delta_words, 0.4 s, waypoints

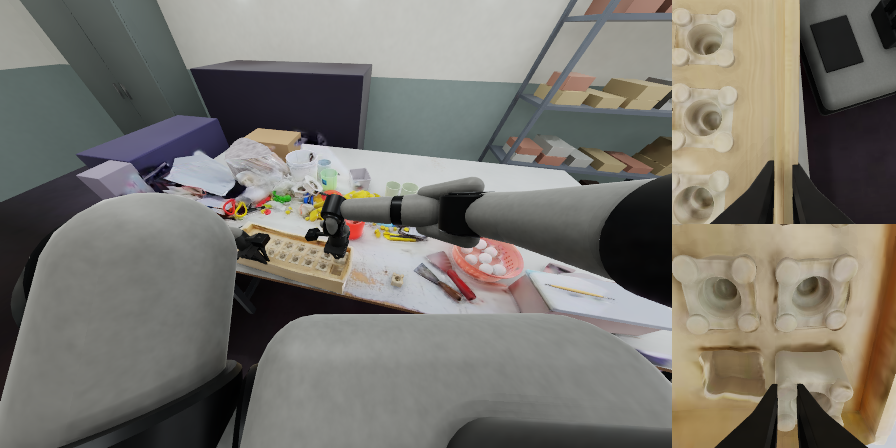R 6 570 393, 1 100 2, 29 -2 96, 10. L -254 582 378, 54 82 -18, -29 -1 -96, 9. Base. Camera 664, 0 72 70, 100 0 0

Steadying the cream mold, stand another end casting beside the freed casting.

R right 7 up 43 near 10 tipnear 2 close 10 L right 0 tipaway 0 close 9 B500500500
